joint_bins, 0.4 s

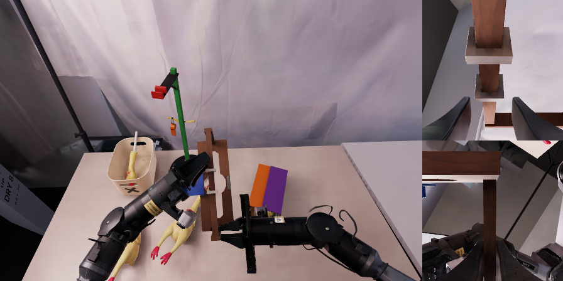R joints 43 66 -55 78 42 64, 143 38 379, 10 97 -22, -86 -3 -52, 9. L joints -22 65 -55 59 -45 47, 249 64 510, 48 -81 35, 51 -6 -86, 39. Camera -63 51 894, 70 -1 -71, -3 -100 -2

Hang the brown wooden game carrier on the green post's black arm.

128 128 128 128 128 128 0 122 133 122 126 134 131 103
